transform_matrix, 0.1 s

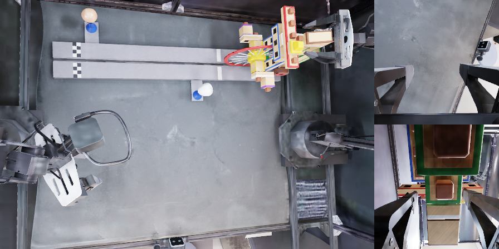R 267 -313 263, -2 96 -27, -100 -3 -2, 62. L -54 237 248, -13 -57 -81, -82 -40 41, 62. Camera -4 197 870, 7 -27 -96, -2 -96 27
right matrix: 0.024 -0.999 -0.024 0.267 -0.265 -0.029 0.964 -0.313 -0.964 -0.017 -0.266 0.263; gripper: 0.062
left matrix: 0.557 -0.821 -0.127 -0.054 -0.718 -0.399 -0.571 0.237 0.418 0.409 -0.811 0.248; gripper: 0.062

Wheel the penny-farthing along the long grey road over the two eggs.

right matrix: 0.021 -0.999 -0.032 0.264 -0.260 -0.036 0.965 -0.309 -0.965 -0.012 -0.260 0.261
left matrix: 0.556 -0.821 -0.127 -0.054 -0.718 -0.398 -0.571 0.237 0.418 0.409 -0.811 0.248
